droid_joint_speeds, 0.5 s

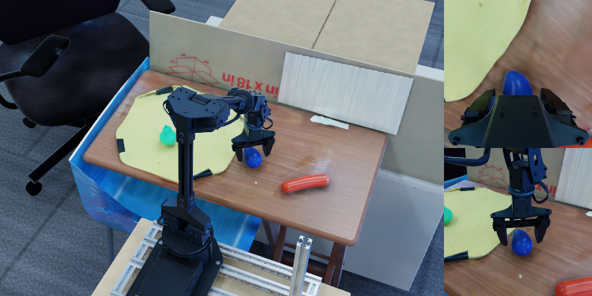R joints -8 8 30 1 55 -45, 274 -34 33, 2 1 -100, 61 -80 0, 56. Camera -611 -335 1040, 63 27 -73, 39 -92 0

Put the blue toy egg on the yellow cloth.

[0.00, 0.04, 0.04, 0.00, -0.09, -0.01, 0.00]
